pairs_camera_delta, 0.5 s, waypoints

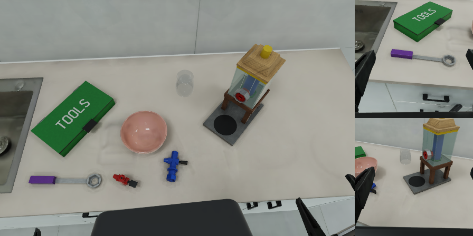R 281 141 427, -37 -83 42, 93 -34 17, 106. L -344 251 464, -14 -77 62, 99 -14 5, 106. Camera 722, 0 -47 -88

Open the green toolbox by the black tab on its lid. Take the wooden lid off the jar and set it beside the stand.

R: position x=-15 y=-81 z=+35 rotation rx=-15.0 ry=+1.8 rz=-0.3 grip=-60 | L: position x=+13 y=-43 z=+62 rotation rx=-23.1 ry=+4.0 rz=+2.2 grip=-74
